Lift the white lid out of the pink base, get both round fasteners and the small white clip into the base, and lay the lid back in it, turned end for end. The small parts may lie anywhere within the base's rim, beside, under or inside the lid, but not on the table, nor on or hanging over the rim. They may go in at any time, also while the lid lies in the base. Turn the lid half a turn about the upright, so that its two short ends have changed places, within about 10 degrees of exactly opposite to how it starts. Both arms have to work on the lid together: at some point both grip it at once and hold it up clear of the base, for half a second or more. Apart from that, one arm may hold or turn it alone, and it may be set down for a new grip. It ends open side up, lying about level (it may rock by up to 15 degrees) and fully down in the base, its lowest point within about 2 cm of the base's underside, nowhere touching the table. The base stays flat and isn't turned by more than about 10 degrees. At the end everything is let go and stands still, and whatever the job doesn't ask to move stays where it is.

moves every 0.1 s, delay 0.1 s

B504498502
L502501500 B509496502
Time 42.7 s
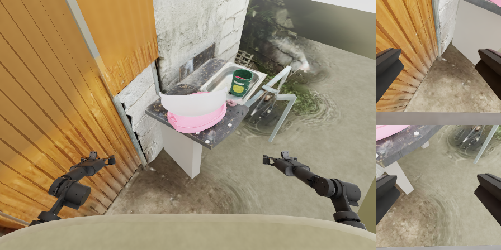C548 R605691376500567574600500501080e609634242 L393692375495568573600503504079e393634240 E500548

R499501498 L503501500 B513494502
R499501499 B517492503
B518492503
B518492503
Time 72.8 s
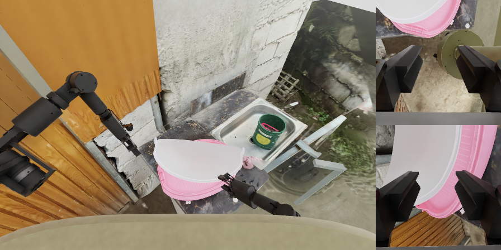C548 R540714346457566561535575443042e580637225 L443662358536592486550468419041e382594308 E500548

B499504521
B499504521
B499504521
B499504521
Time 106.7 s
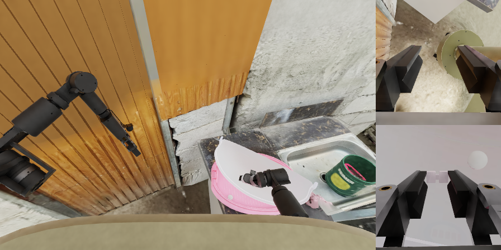C548 R584744359515591539593501463024e582631263 L445663356536592486550468420041e384594305 E500548

R500500501500500500513
R500500500500500500511
hold
hold
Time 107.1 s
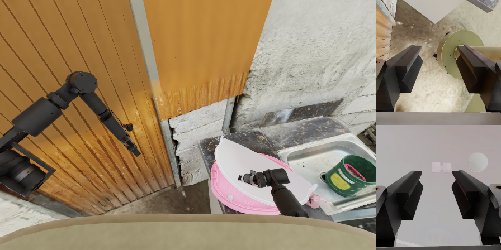C548 R585744359515591539593500463035e582631264 L445663356536592486550468420041e384594305 E500548

hold
hold
R500490497
R499479495
R507464494501500500507
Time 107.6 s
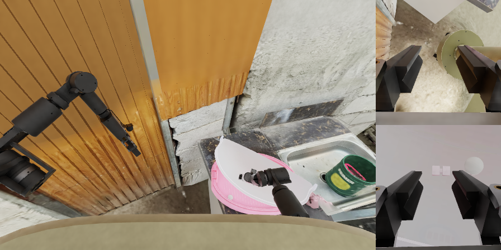C548 R585740359515591539593500462035e583632262 L445663356536592486550468420041e384594305 E500548

R516456488500500500507
R521452490500501500524e518509477
R524454487499500500521e521507481
R524453487500500500532
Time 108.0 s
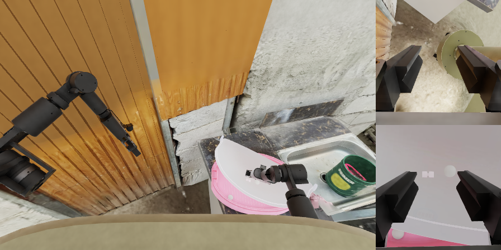C548 R592722355516591539593500462052e587636251 L445663356536592486550468420041e384594305 E500548

R525453487500501500520
R515474492500500500513
R504494498
hold
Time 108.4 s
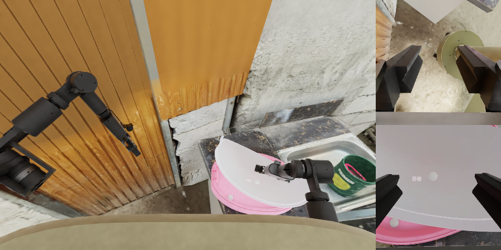C548 R600707351516591539592500462077e592637247 L445663356536592486550468420041e384594305 E500548

hold
hold
hold
hold
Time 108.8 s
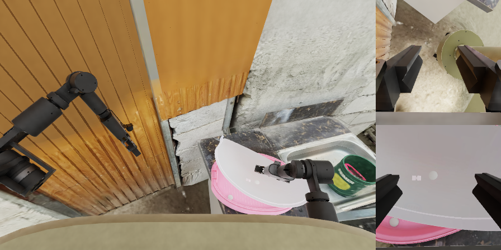C548 R600707351516591539592500462077e592637247 L445663356536592486550468420041e384594305 E500548

hold
hold
hold
hold
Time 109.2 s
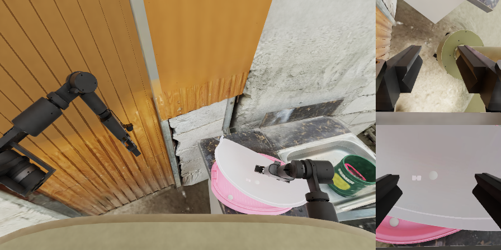C548 R600707351516591539592500462077e592637247 L445663356536592486550468420041e384594305 E500548

hold
hold
hold
hold
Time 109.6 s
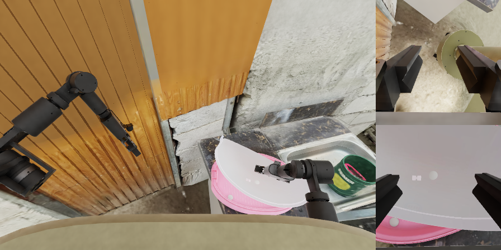C548 R600707351516591539592500462077e592637247 L445663356536592486550468420041e384594305 E500548

done
